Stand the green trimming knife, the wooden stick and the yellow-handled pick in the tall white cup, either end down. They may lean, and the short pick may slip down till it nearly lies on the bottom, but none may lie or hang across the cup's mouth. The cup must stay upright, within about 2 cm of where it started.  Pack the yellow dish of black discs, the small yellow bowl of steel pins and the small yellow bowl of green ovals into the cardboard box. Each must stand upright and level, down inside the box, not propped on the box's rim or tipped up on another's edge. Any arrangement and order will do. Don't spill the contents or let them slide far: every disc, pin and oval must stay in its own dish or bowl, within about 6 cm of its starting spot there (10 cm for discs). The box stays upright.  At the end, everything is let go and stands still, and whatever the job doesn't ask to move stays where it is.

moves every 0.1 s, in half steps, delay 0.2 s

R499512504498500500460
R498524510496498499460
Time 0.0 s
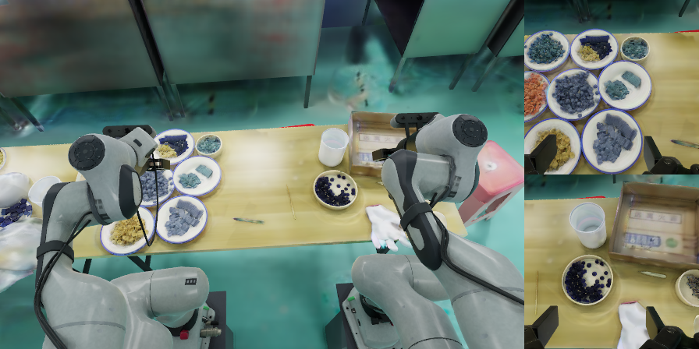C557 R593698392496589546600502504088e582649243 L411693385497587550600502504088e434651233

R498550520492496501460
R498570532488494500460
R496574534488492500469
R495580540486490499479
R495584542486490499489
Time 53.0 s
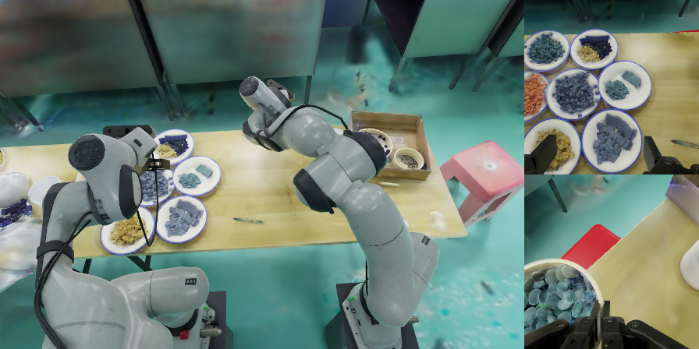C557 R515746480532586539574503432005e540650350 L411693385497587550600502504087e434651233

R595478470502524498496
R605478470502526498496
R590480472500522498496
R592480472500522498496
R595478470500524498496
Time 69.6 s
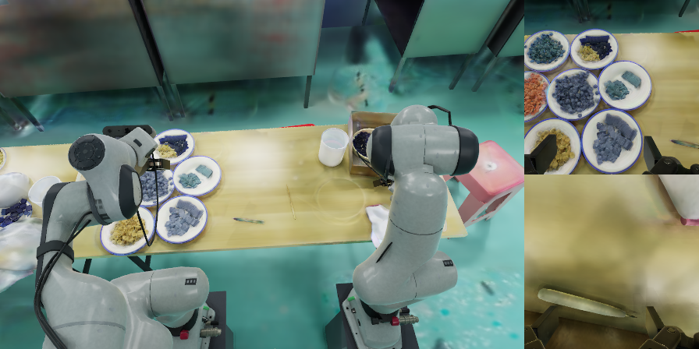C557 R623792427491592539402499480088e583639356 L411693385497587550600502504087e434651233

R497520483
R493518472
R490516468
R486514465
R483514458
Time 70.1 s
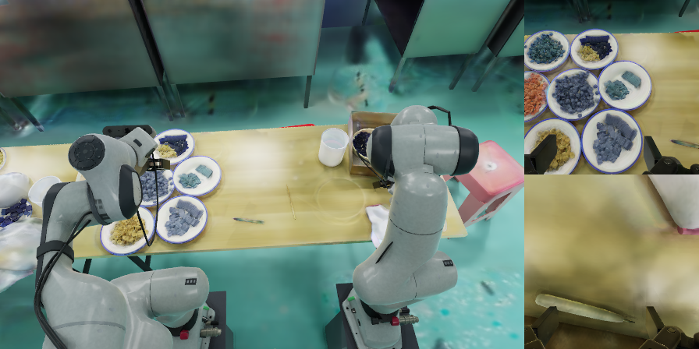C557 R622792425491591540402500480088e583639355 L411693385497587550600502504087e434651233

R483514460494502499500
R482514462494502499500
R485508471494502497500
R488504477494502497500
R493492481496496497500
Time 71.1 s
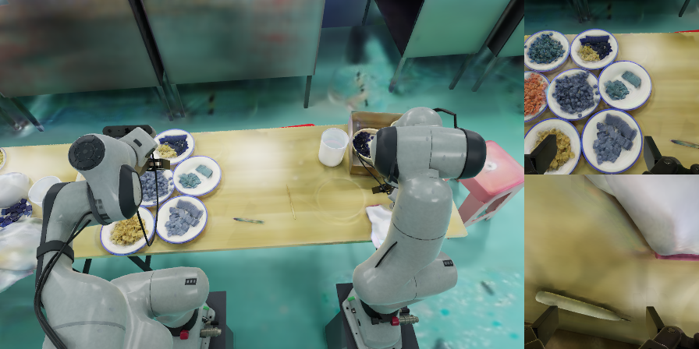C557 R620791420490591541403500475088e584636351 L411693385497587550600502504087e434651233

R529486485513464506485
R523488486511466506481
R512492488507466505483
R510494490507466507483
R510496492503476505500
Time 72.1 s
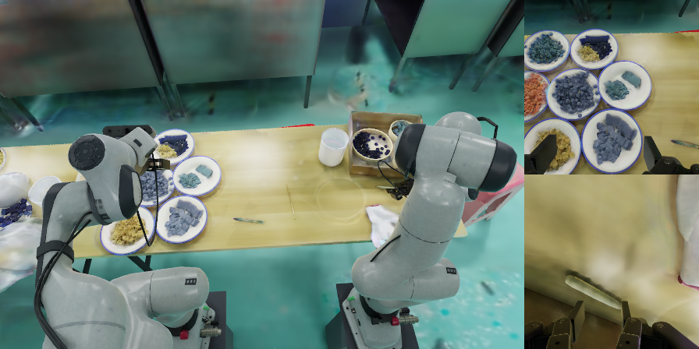C557 R626784417462579549421501438038e595634347 L411693385497587550600502504087e434651233

R519524495494486499500
R515528497492490499500
R513528496490492498500
R511526498490494498500
R513526498490494498500
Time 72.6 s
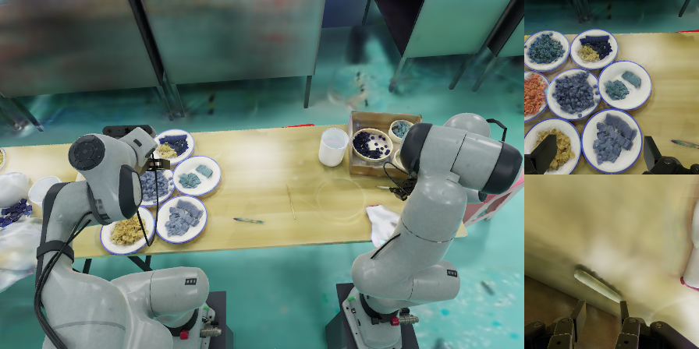C557 R628783417459576550425503434038e597635347 L411693385497587550600502504087e434651233

R513522498490496498500
R508518499492498501500
R504510501494502501500
hold
R498496500
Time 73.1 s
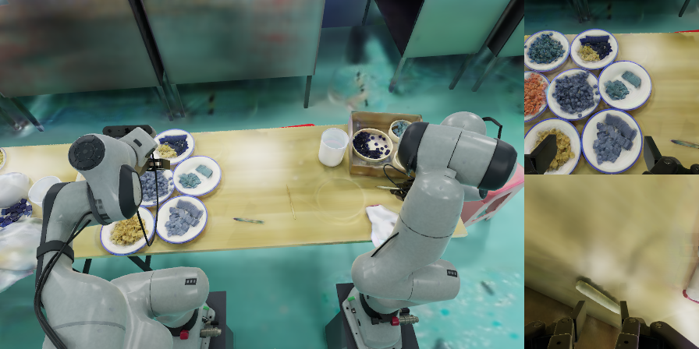C557 R629787417458579545428501431038e597637350 L411693385497587550600502504087e434651233

R496492499
R496492499
R496492499
R496492499
R498494500
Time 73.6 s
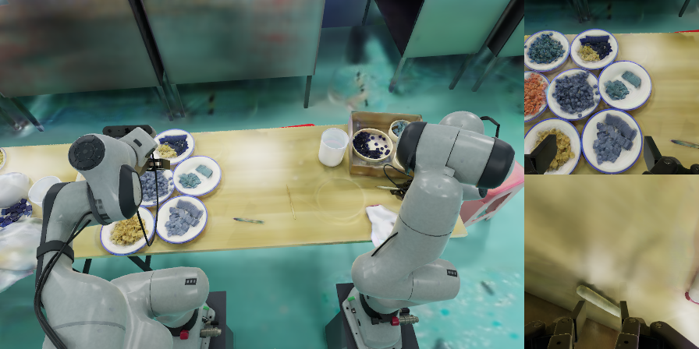C557 R629787417458579544427500432038e597638351 L411693385497587550600502504087e434651233

R498494498
R498494498
R498494498
R499496496
R497498495
R497500493
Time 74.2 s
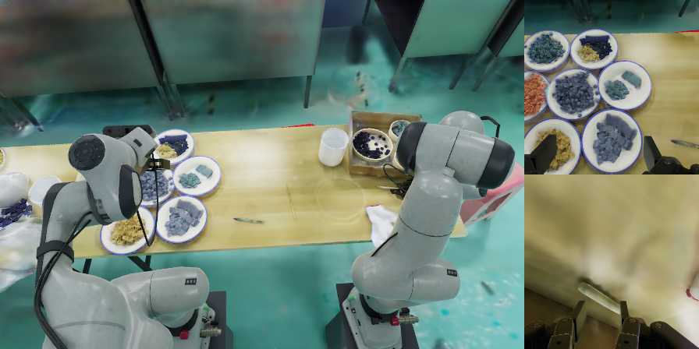C557 R629786418458579545427500432038e597637351 L411693385497587550600502504087e434651233

R499502494
R501502496
hold
hold
hold
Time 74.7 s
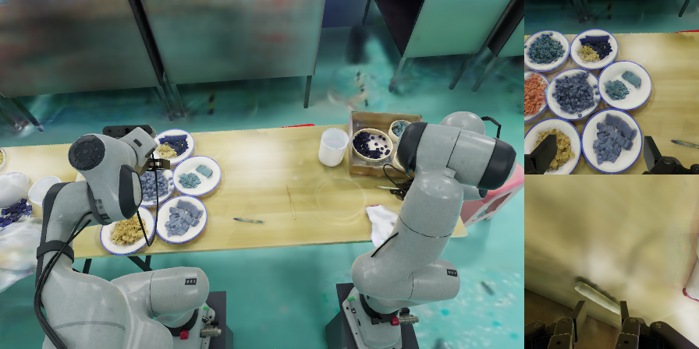C557 R629786417458579545427500432038e597637350 L411693385497587550600502504087e434651233

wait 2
R500500502502496500500
R500500502502492500500
R501500504504482499500
R504498509507474497500
R507496516509466496500
R511498518511460496500
R513500519511458496500
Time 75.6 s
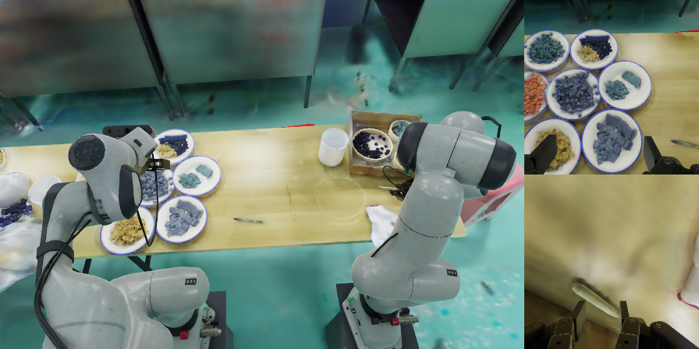C557 R629786416456580541434502425038e597637350 L411693385497587550600502504087e434651233

R515506519511456498500
R515514517511456498500
R515518517511456498500
R516522515508458499500
R513524517508460499500
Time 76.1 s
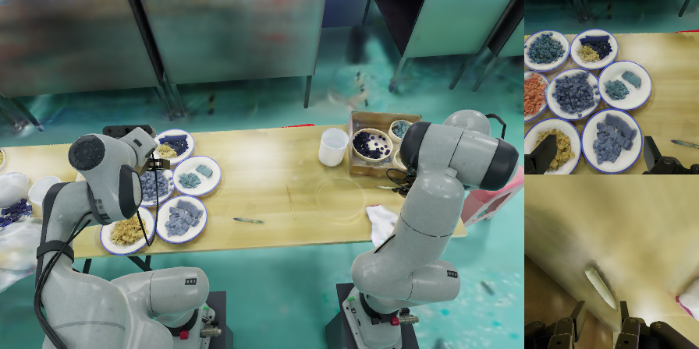C557 R630783418449579534455509411038e599638351 L411693385497587550600502504087e434651233

R512524514506466501500
R510522514506474501500
R506526511504482503500
R504528511503488505500
R502532511501492504500
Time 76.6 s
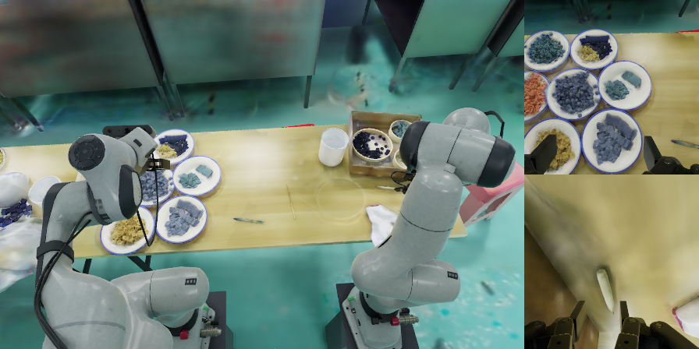C557 R631783419446579528470513405038e601641354 L411693385497587550600502504087e434651233

R503536509501492504500
R504538511501494504500
R504540513501494504500
R504540513501496504500
R503538515503496505500
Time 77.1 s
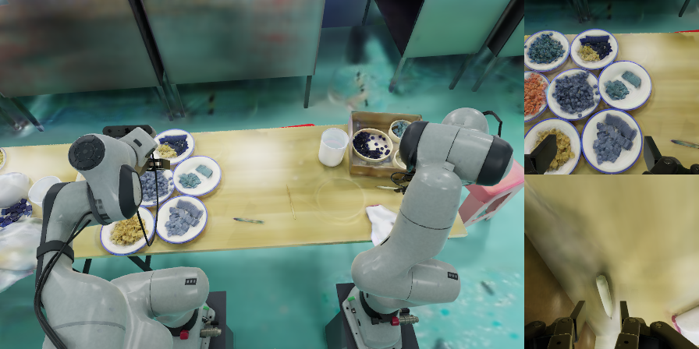C557 R631786419445579526472512405038e601642356 L411693385497587550600502504087e434651233

R503536515503496505500
R503534515505496505500
R503532517505498505500
R501530516505498505500
R501526518505498505462
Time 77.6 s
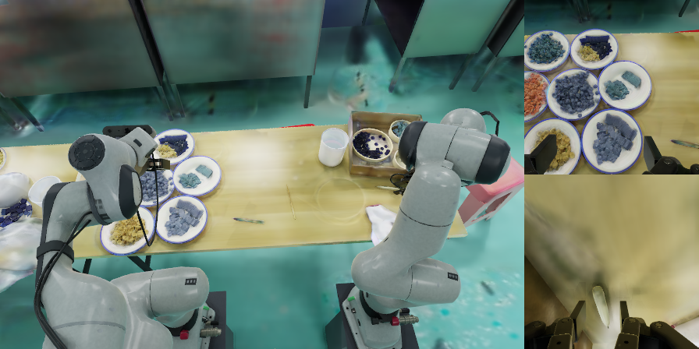C557 R631789418445580525474511404038e602644358 L411693385497587550600502504087e434651233

R500524520505500505462
R500522520505500505462
R501520518505500505478
R501520518505500505493
R503520517506500503494
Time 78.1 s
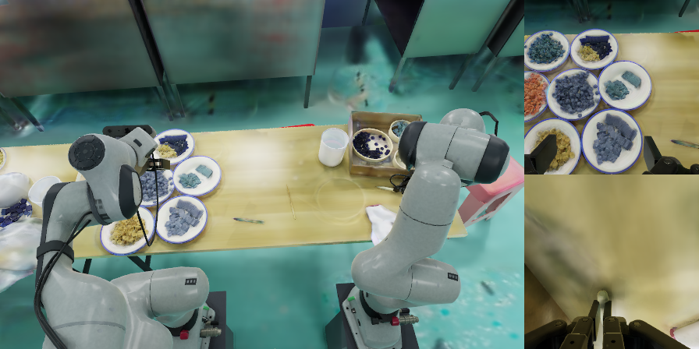C557 R631790418444580524474511404007e603645359 L411693385497587550600502504087e434651233

R502520511504500503494
R501520504500500500494
R500520500
R500520500
R500520500
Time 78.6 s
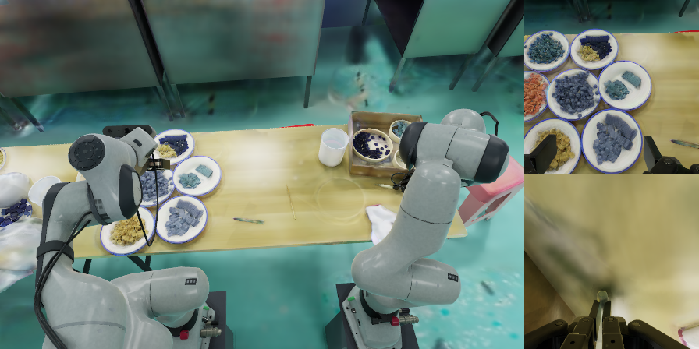C557 R632790420442577527474513404007e604646359 L411693385497587550600502504087e434651233

R500520498
R499512496
R497502493
R498482489
R497464485
R497444481
R494426477
R490434474
R483448472
R479466472494500501494
R479480470492500501494
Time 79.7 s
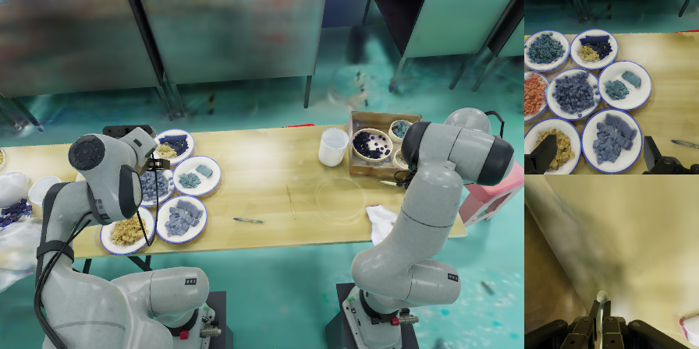C557 R634783421444577529474516405007e603643357 L411693385497587550600502504087e434651233

R481486470492500501494
R485486479494500501494
R492486488
R499488496
R502494498
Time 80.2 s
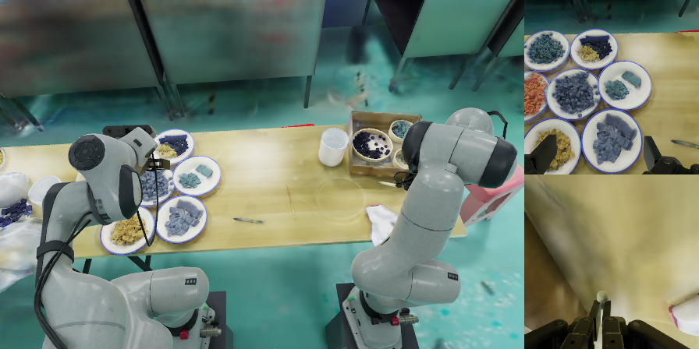C557 R631781418443578526474513404007e602641354 L411693385497587550600502504087e434651233

hold
R504504501
R504506503
R504506503
R504506503
R504506503
R504506503
R504506503
R504506503
R504506503
R504506503
R504504503
R503502505
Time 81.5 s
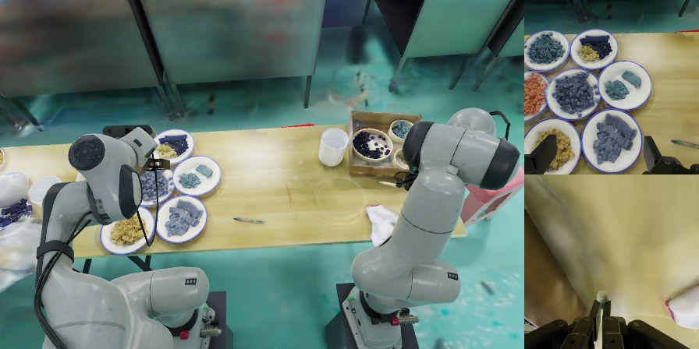C557 R631780417443578526474513404006e601639353 L411693385497587550600502504087e434651233

R501502504
R501500504
R501500504
hold
hold
